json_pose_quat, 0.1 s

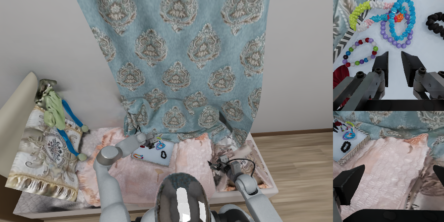R 413 -315 275, 77 25 -58, 30 -95 -2, 98. L 658 104 71, 28 -32 -90, -93 -34 -17, 21. Camera -69 42 1345, 66 -4 -75, -7 -100 0
{"right": {"position": [0.413, -0.315, 0.275], "rotation": [0.077, -0.879, -0.131, -0.452], "gripper": 0.098}, "left": {"position": [0.658, 0.104, 0.071], "rotation": [0.049, 0.790, -0.573, 0.212], "gripper": 0.021}}

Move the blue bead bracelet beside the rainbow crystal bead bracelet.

{"left": {"position": [0.661, 0.092, 0.071], "rotation": [0.047, 0.800, -0.554, 0.226], "gripper": 0.016}}
